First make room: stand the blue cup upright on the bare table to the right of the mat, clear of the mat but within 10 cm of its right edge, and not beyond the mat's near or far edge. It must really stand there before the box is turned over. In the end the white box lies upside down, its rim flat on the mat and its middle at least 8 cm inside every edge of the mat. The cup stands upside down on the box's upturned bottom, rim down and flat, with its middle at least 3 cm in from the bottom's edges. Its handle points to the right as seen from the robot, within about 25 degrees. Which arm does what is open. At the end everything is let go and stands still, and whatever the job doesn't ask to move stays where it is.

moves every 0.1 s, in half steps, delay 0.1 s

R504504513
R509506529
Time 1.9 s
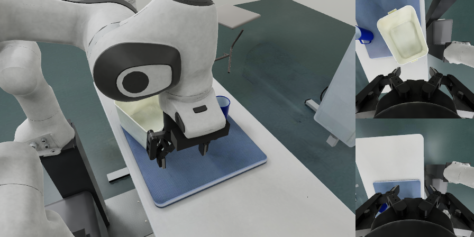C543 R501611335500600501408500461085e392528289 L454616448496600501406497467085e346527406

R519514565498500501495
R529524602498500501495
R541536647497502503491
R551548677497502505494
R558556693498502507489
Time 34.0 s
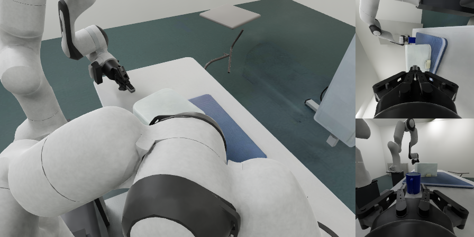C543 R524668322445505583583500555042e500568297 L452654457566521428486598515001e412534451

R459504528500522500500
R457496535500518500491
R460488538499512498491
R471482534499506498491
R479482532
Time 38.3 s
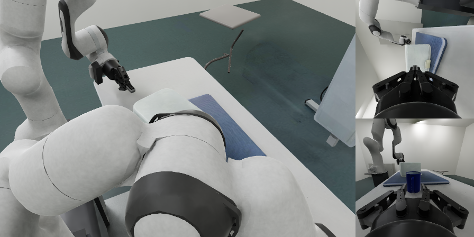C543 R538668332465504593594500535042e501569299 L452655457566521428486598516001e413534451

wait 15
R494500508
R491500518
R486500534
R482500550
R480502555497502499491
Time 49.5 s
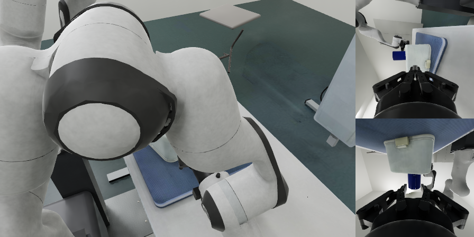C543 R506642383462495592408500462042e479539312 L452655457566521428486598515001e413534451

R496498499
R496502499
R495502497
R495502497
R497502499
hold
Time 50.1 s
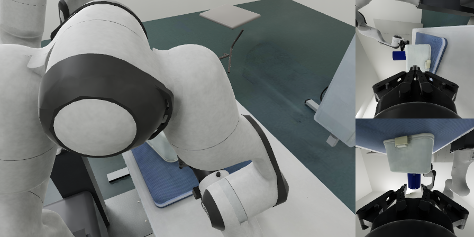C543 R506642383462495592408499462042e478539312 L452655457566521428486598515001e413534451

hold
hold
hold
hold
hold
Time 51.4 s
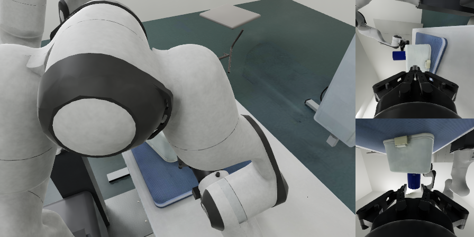C543 R505642383462495592408499462042e478538312 L452655457566521428486598515001e413534451

done
